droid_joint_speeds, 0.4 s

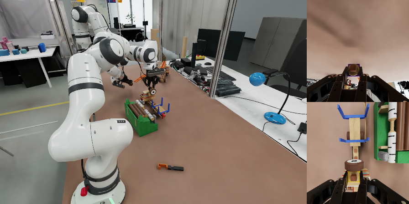R joints 87 44 -47 -80 32 111 121, 417 52 178, -1 0 -100, -99 -11 1, 31. L joints -42 -3 0 -165 83 134 24, 331 415 73, 55 44 -71, -63 78 -1, 31. Camera 53 -936 716, 30 79 -53, 93 -36 0

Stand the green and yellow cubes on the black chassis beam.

[-0.01, 0.08, 0.03, 0.02, 0.03, 0.07, 0.00, 1.00, 0.00, 0.00, 0.00, 0.00, 0.00, 0.00, 0.00, 1.00]
